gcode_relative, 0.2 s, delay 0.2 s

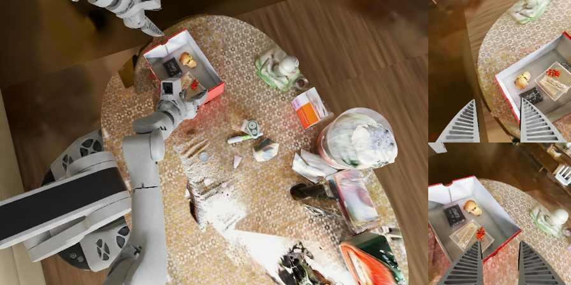R 528 152 182, 52 40 -75, 80 -52 28, 67. L 519 411 242, 42 11 -90, -34 -90 -26, 75. Camera 432 -170 1118, 8 14 -99, 90 -44 1

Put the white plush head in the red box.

T1 G91 G1 X-0.5 Y-71.0 Z-39.6 A-4.0 B6.4 C-3.9 S67.7
T2 G91 G1 X0.0 Y0.0 Z0.0 A0.0 B0.0 C0.0 S76.3
